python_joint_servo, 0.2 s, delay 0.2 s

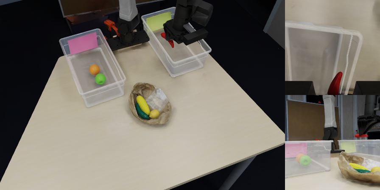R joints 39 87 66 -73 1 28, 145 136 139, -5 -7 -100, 19 -98 6, 16. Camera 887 -258 880, -55 21 -81, 35 94 0
arm.servo_j([0.673, 1.518, 1.145, -1.277, 0.026, 0.481])
arm.gripper.move(0.016)

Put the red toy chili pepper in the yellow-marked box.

arm.servo_j([0.878, 1.468, 0.979, -1.166, 0.068, 0.795])
arm.gripper.move(0.000)
